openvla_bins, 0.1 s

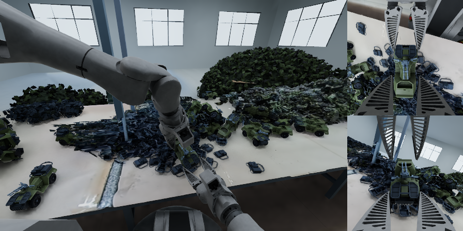R 85 215 607, -31 -25 92, 86 -49 16, 72. L 29 115 599, 17 56 81, -86 49 -16, 62. Base. Camera 605, 0 -89 -46

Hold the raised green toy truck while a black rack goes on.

128 128 128 128 128 128 67 128 128 128 128 128 128 135 129 126 130
